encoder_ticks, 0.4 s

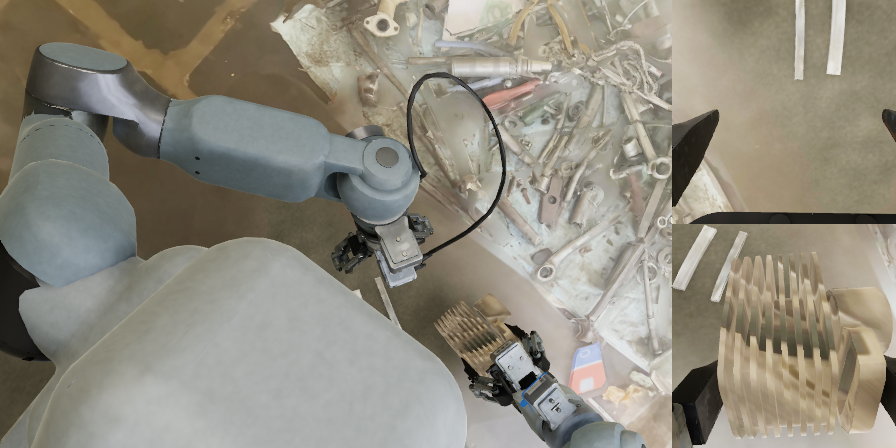R joints -84 40 4 99 -5 -4 -37, 235 -168 93, 20 58 -79, 97 -22 8, 80. L joints 38 -55 39 -106 37 31 75, 240 29 142, -11 -18 -98, -86 51 0, 100. Camera 78 -5 1373, 13 10 -99, 60 -80 0
1097,2500,2096,3173,1992,2005,1631,80,2477,1421,2487,843,2464,2402,2906,100

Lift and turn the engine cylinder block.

1139,2463,2053,3231,1852,2040,1627,57,2477,1421,2487,843,2464,2402,2906,101
